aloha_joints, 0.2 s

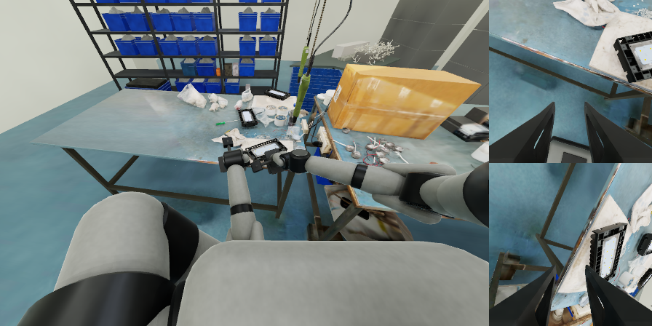R joints -37 33 -61 -96 -37 28 -43, 573 -49 106, 47 19 -86, 80 33 51, 39. L joints 16 -26 -7 -115 -24 65 9, 578 134 114, 64 17 -75, 25 -97 -1, 39. Torso joints 720. Base. Camera 64 61 647, 70 0 -72, 1 -100 0
[0.272, -0.449, -0.115, -2.001, -0.419, 1.135, 0.158, 0.44, -0.653, 0.567, -1.066, -1.671, -0.652, 0.487, -0.753, 0.43, 0.720, 0.000, 0.000, 0.000]

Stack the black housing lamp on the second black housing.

[0.272, -0.449, -0.115, -2.001, -0.419, 1.136, 0.158, 0.44, -0.653, 0.567, -1.066, -1.671, -0.652, 0.487, -0.753, 0.45, 0.720, 0.005, -0.008, 0.003]
